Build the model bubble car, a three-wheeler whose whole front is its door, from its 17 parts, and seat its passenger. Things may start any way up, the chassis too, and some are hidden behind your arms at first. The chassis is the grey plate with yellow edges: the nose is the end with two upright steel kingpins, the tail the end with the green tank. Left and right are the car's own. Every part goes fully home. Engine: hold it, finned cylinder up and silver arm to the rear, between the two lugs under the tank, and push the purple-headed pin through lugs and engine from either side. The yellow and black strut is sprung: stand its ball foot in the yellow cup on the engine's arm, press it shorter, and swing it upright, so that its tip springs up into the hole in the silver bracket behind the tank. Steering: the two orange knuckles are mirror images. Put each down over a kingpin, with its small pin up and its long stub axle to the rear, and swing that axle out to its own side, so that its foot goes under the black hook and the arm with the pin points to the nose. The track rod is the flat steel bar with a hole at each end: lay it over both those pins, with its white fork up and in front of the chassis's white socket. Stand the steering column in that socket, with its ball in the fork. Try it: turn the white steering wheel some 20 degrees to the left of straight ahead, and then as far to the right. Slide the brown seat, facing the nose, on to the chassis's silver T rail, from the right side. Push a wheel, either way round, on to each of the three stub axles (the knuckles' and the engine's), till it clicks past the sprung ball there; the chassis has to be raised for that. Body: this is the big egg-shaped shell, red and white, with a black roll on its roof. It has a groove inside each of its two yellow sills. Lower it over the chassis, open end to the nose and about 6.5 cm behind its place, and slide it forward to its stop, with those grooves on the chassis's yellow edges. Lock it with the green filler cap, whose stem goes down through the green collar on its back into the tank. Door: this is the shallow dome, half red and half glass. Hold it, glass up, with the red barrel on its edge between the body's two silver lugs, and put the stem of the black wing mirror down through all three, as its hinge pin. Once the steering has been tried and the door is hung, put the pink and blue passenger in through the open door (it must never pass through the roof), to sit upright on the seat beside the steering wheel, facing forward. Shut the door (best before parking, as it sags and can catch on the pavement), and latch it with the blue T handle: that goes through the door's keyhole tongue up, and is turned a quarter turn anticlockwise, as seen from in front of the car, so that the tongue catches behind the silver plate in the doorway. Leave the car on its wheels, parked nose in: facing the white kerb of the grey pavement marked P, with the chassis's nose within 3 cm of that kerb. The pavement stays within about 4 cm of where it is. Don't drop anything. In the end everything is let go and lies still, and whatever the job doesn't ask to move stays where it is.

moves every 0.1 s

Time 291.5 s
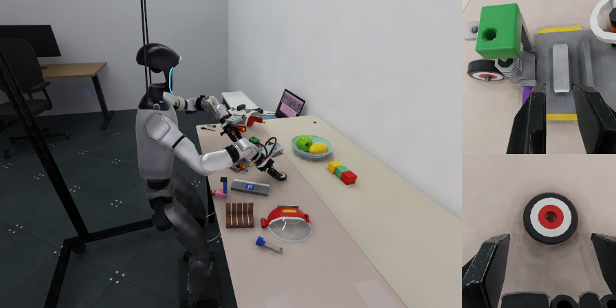C532 R551643437568571518525501403061e485609405 L514632477555573458428515432020e456602520

R503497499 L494511489497498506500
R503498499 L495509491497498505500
R502498499 L496507492498498504500
L496507493498499503500
L496507493498499503500
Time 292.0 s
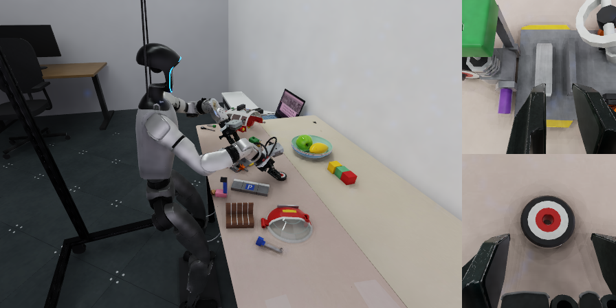C532 R551643437569571518525500403061e486609405 L512635474551574457430508429020e457605517

L496506493498499503500
L497506492498500503500
L497504495
L498502497
L498502497
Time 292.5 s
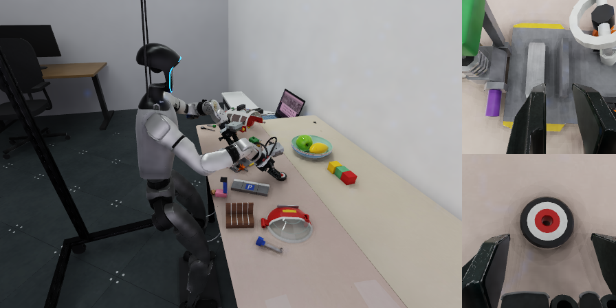C532 R551642437569570518525500403061e486609405 L512637472550575456430504429020e457606516

L498501498
L498501498
L498501498
L499501498
L499501498
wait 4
R505505502
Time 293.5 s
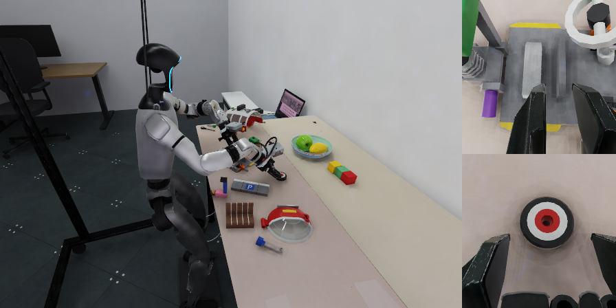C532 R551642437569570518525500403061e486609405 L511637472549575456430504429020e458606516

R508508503
R510510502
R508511501
R507509501500501500500
R505507500
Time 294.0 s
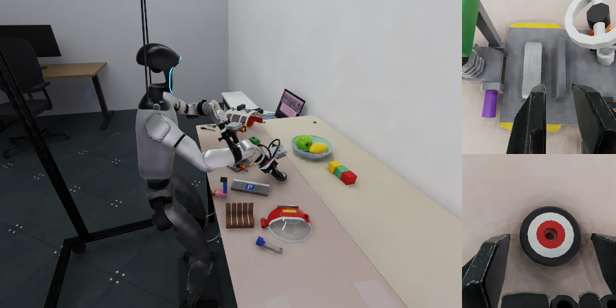C532 R555646438569570518524500403061e487608409 L511637472549575456430504429020e458606516

R504506501
R505506501
R506507502
R504505501
R502504500499500500460
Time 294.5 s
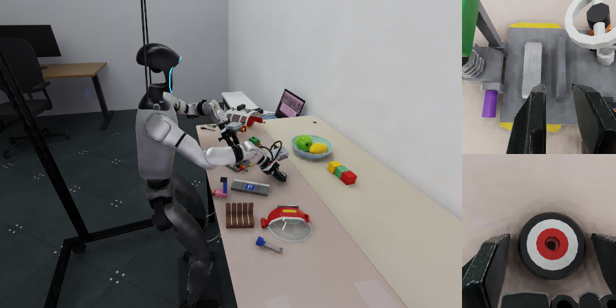C532 R557648438569570517524501403054e488607411 L511637472549575456430504429020e458606516

R500502500499500500460
R500501500499500500460
R499501501500500500460
R499501501500500500460
R499501501500500500460
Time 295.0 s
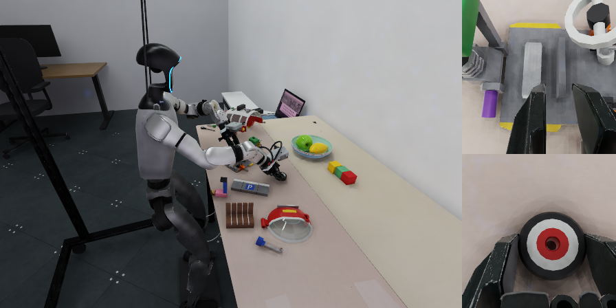C532 R557648439569570517524501403047e488607411 L511637472549575456430504429020e458606516

hold
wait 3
R500496500
R500493500
R499491500
R500490499
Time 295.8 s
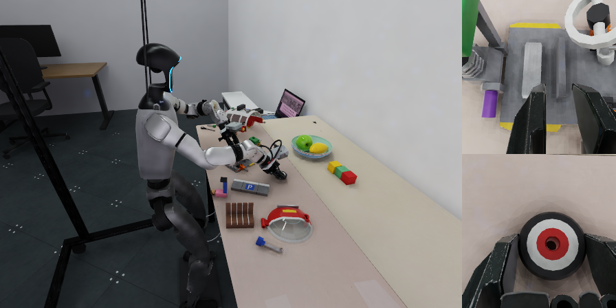C532 R557646439570570517524499403047e488607411 L511637472549575456430504429020e458606516

R500489501
R500489501
R500489501
R500493500
R500495500
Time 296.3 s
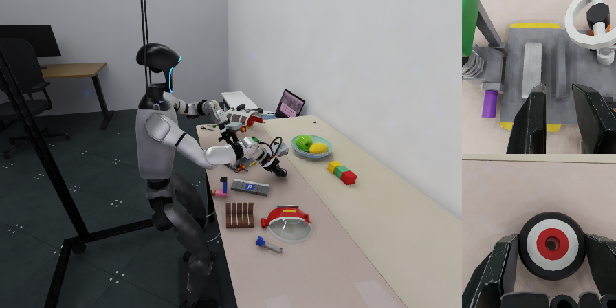C532 R557643439569570517524499403047e489606410 L511637472549575456430504429020e458606516

R501496500
R501497500
R501497500
R501498500
hold
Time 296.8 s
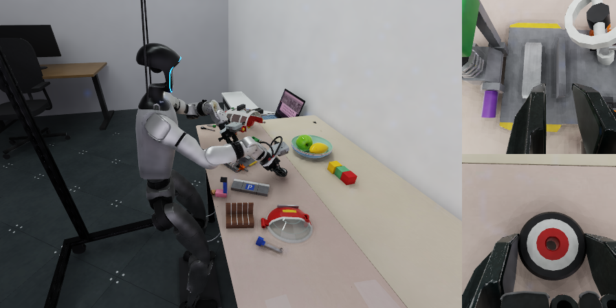C532 R557643439569570517524500403047e489606410 L511637472549575456430504429020e458606516

hold
hold
hold
L504506495
L507511492
L507510493
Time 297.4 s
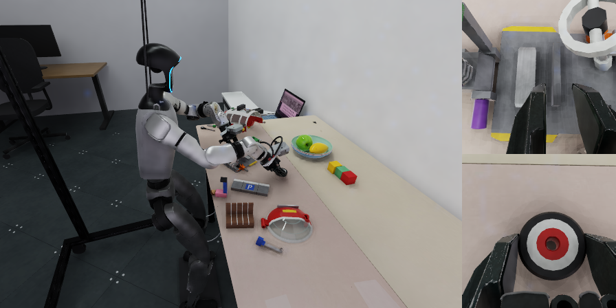C532 R557643439569570517524500403047e489606410 L512639469548575455429503430020e459607515

L507509497
L507508496
L507508496
L506507497
L504505498501501499500
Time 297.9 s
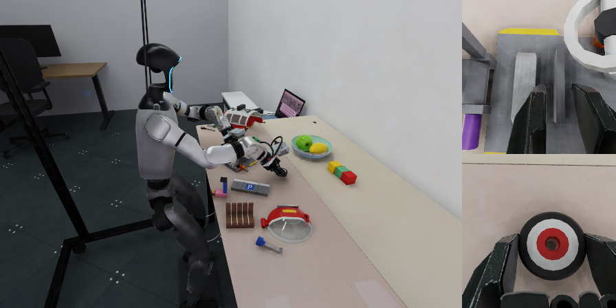C532 R557643439569570517524500403047e489606410 L514643467549575455429504429020e460609512

L504504498
L505505497
L505506497
L504504498
L502501500500500500479
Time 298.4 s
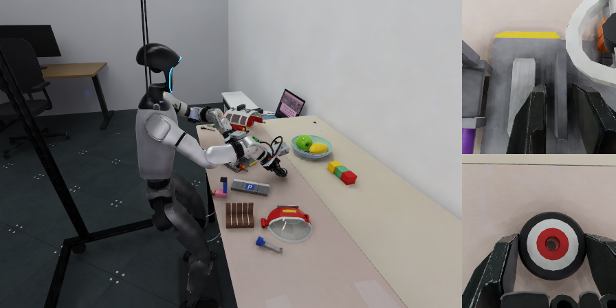C532 R557643439569570517524500403047e489606410 L516645466549575455429504430014e461609511

L502500501500500500479
L501499500500500500492
L501499500500500499495
L501499500500500499495
L501499500500500499495
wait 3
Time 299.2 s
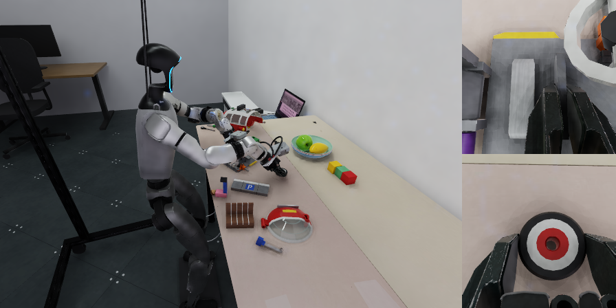C532 R557643439569570517524500403047e489606410 L516645466549575455429504430006e461609511

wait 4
R498498500504500502490 L500489500
R496497500507500505490 L500478500
R494495502512499507490 L506467504500501499495
R493495503514499508490 L514458506499503496495
R494494504513499507490 L516462508499504496495
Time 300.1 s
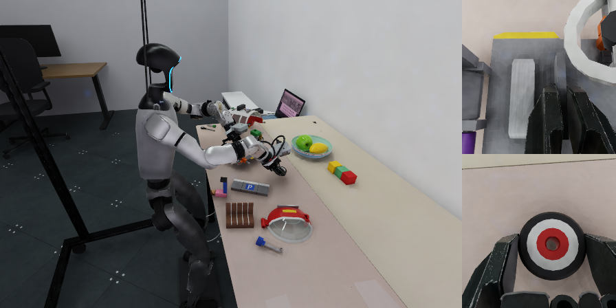C532 R556640439564572526523514404047e489605408 L518635468549575455427506432006e463604512

R494493505514499507490 L508462507499505499495
R494491505515499507490 L501460505498507500495
R496491504514499506490 L497464503498507501495
R496489505516499506490 L501464500497505498495
R496486505518498505490 L506460498497503495495
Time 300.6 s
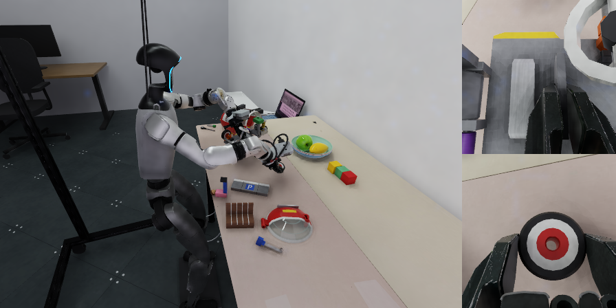C532 R554637440557570542522536409047e489603406 L519620470544574449421505438006e466594515

R496488504514499504490 L507466499498502494495
R496488504516498504490 L506479500498500496495
R494488504519498504490 L504491501
R494487502522498504490 L504493501
R493487503522497504490 L503492500
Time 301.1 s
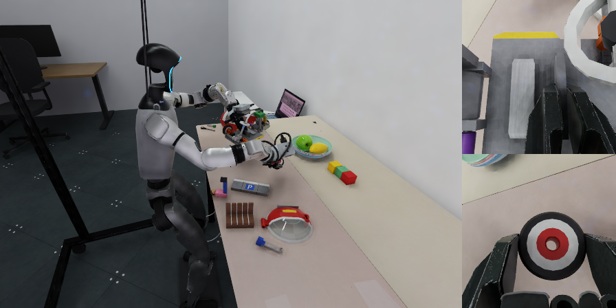C532 R553631442553559561522560423047e488603403 L520615470546572448421507439006e467591515

R492488502523496504490 L503492500
R490491501523496504490 L503493500
R487495500523496504490 L503494500
R485495500522495504490 L502496500
R483494499522494503490 L501497500
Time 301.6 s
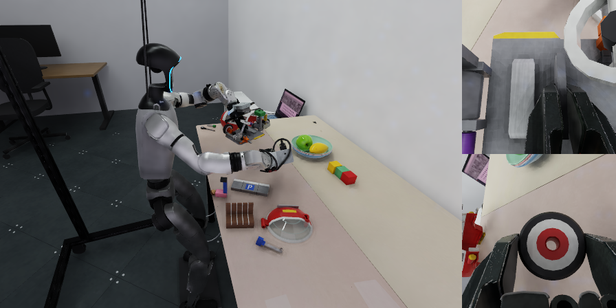C532 R548628442546538580522582448047e486605399 L520614470547571448421507439006e467591515

R482494499522493503490
R479492499522492503490
R478490499521491503490
R476488500521490503490
R476486500520490503490
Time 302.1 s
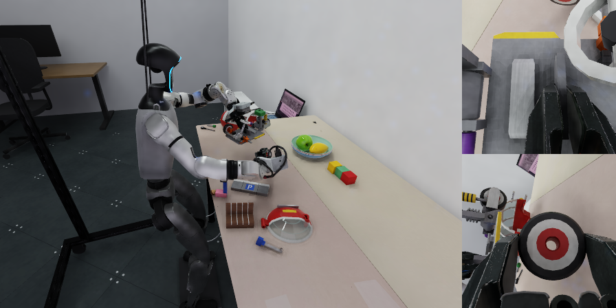C532 R539623443534512593524595479047e484607396 L520613470547571448421507439006e467591515

R477485500519490502490
R479484499517491502490
R483486499514492502490
R487489499510493502490
R489491499508495501490
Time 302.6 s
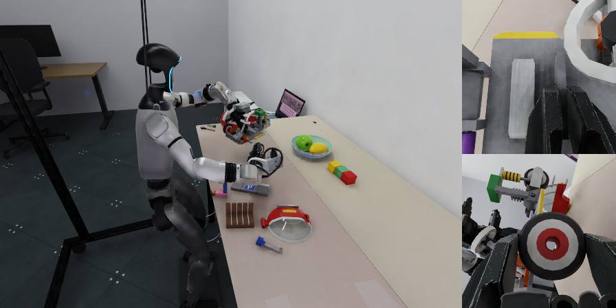C532 R532617443522491597524597503047e483607395 L520613470547571448421507439006e467591515

R492493499506496501490
R492493499505496501490
R493494499505496501490
R493494498505497501490
R494494499505497501490
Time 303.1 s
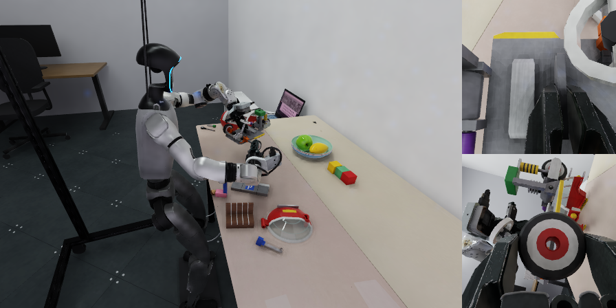C532 R529614443517484597523597512047e483607395 L520613470547571448421507439006e467591515

R495497498503498501490
R497499498
R498500499
R499501499
R499501498
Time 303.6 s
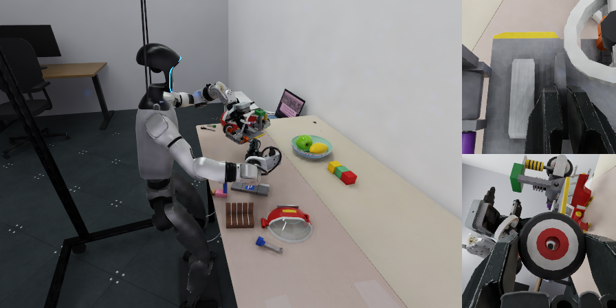C532 R529613443516482597523596514047e483607395 L520613470547571448421507439006e467591515

R499501498
hold
R499501502
R498501505502500501490
R497500506
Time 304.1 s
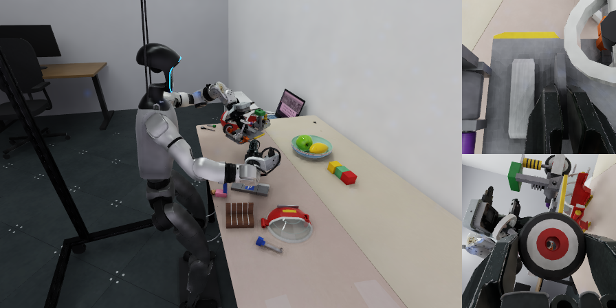C532 R528614444516482597522597514047e482608395 L520613470547571448421507439006e467591515

R497499507
R498499508502500500490
R498498508
R500498504
R500498501
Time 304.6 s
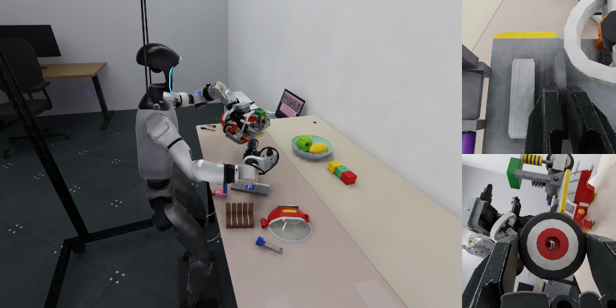C532 R527614447515481597521597516047e481609396 L520613470547571448421507439006e467591515

hold
hold
hold
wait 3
R501500501
R501500501500500501490
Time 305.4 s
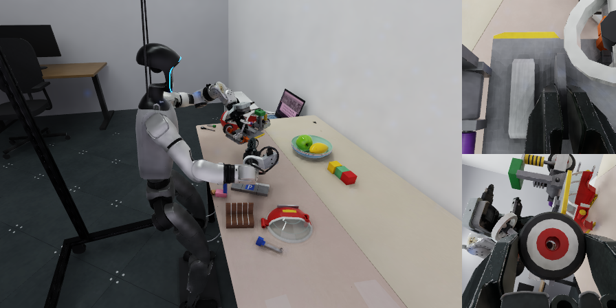C532 R527613447516480597521596516047e481610396 L520613470547571448421507439006e467591515

hold
hold
hold
hold
hold
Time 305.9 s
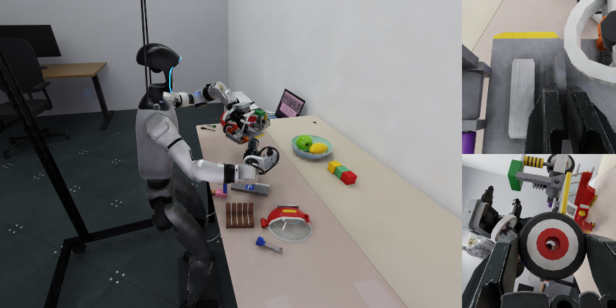C532 R527613447516480597521596516047e481610396 L520613470547571448421507439006e467591515

hold
R498500502
R498499503
R496499504
R496499504
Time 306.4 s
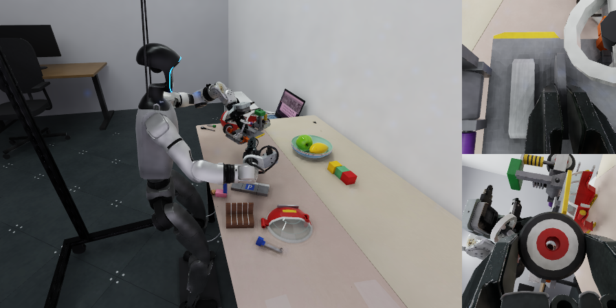C532 R527613448516481597520597516047e481610396 L520613470547571448421507439006e467591515

R496500505
R496499504
R495500505
R495500506
R494499507
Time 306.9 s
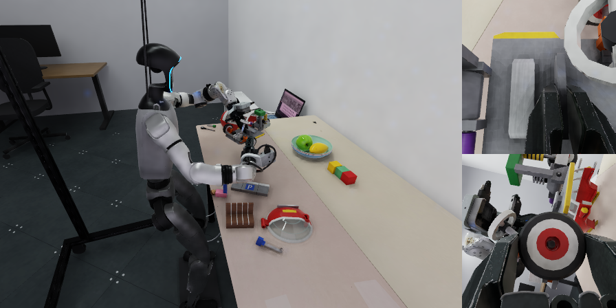C532 R525613450516481597520597516047e479612396 L520613470547571448421507439006e467591515

R495499506
R495499506
R496499506
R498499504
Re497505504
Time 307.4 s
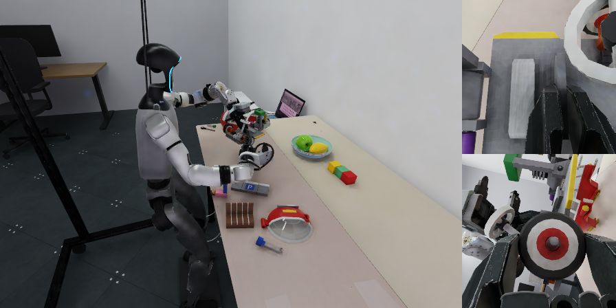C532 R524613452516481597520597516047e478614397 L520613470547571448421507438006e467591515

Re498505504
hold
R498501500
R498501501
R498501501
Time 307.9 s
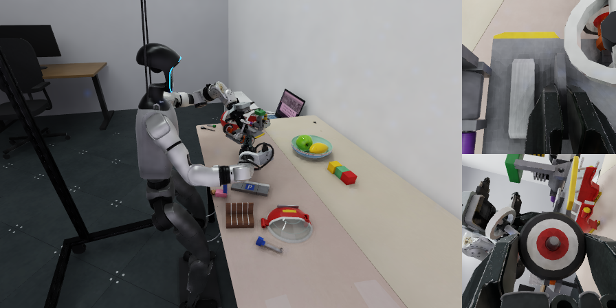C532 R524613452516480597521596516047e477615398 L520613470547571448421507439006e467590515

R498501501
hold
hold
hold
hold
R500500501500500500514
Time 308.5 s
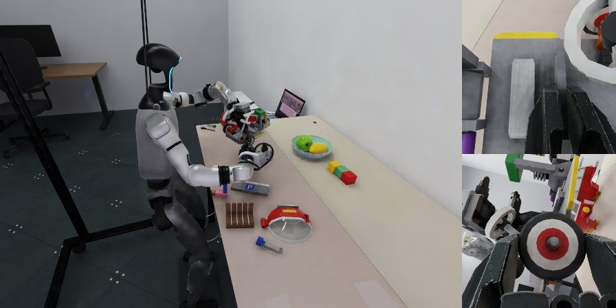C532 R523613452516480597521596516048e477615398 L520613470547571448421507439006e467591515

R500500501500500500514
R500500500500500500511
R502501498 L500501502
R502501498 L500501503
R501501498 L500501502
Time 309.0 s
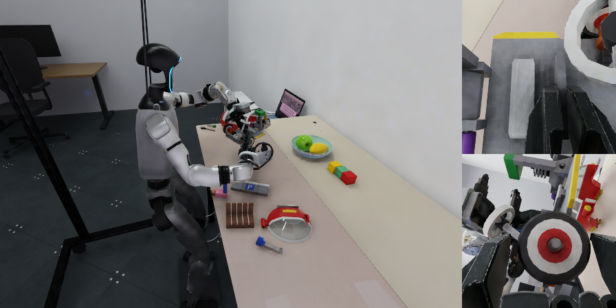C532 R523613453515480597521596517060e477615398 L520613469547571447421507439006e467591515

hold
R500502493
R499503488
R498504486
R498503492
R498503493
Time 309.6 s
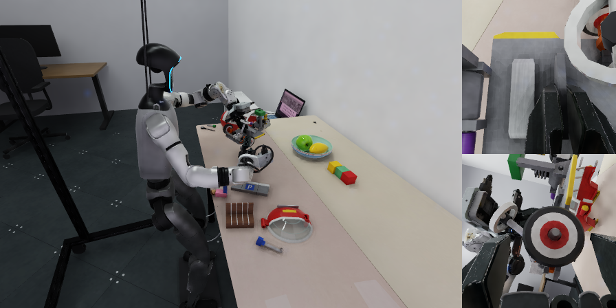C532 R523613449516480597521596516060e477614395 L520613470547571448421507439006e467591515

R498503493
R498504492
R498503492
R498503491
R498503493
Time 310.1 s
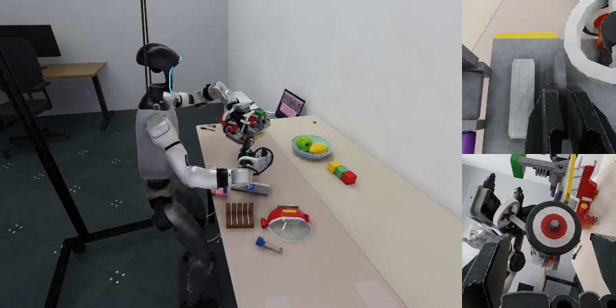C532 R522614446516480597522596517060e476614394 L520613470547571448421507439006e467591515

R499503496
R499502498
R500502499
hold
hold
hold
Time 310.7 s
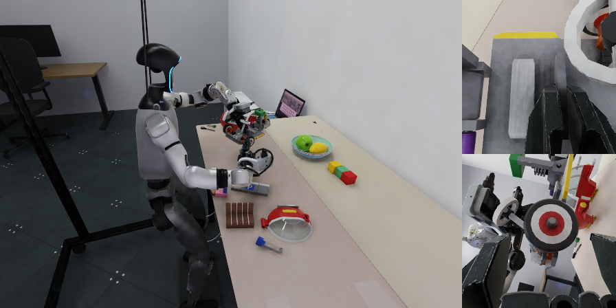C532 R522614445516480597521596516060e476614393 L520613470547571448421507439006e467591515

hold
L505503503499497499495
L510507506498493499495
L517512511497488499495
L522514515496484498495
L522518518497482498495
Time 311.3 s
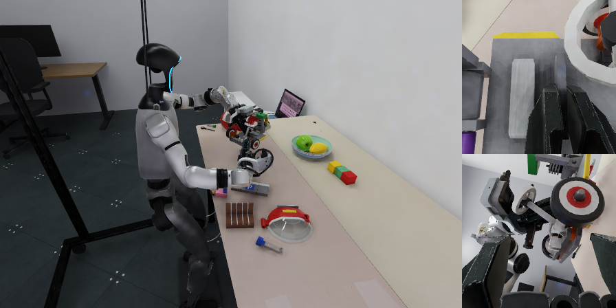C532 R522614445516480597521596516060e476614393 L525620473554570453431504427006e466596514

L521519521498481498495
L518520521498481498495
L517521522498481499495
L513520522499483500495
L510517520500485500495
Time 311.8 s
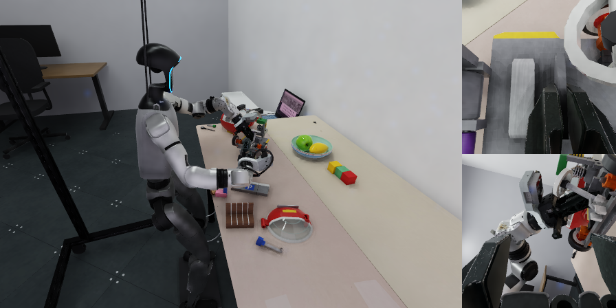C532 R522614445516480597521596516060e476614393 L531631483564570469454502411006e465603512

L507514516501488499495
L505507508501493499495
L503505505501495499495
L502505505500495499495
L502506505500496499495
